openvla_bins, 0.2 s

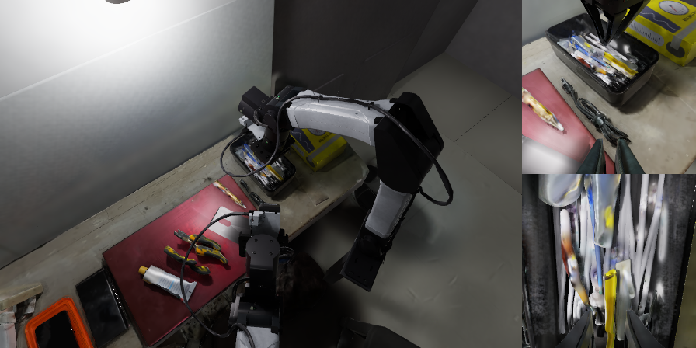R 22 -45 796, -10 37 92, 74 -59 32, 22. L 9 105 663, 5 -57 82, 100 4 -4, 10. Camera 759, 0 -48 -88

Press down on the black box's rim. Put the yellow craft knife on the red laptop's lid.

128 128 128 128 128 128 57 129 110 143 128 128 128 24
